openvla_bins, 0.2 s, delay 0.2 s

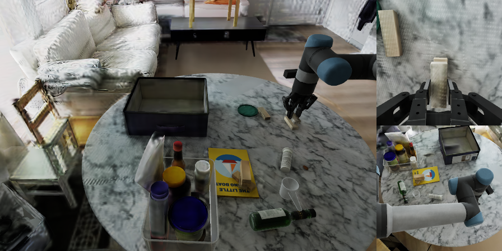R 419 -46 953, -1 78 63, 99 -9 12, 23. Camera 613, 0 -78 -63

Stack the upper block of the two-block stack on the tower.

69 149 79 128 128 128 1
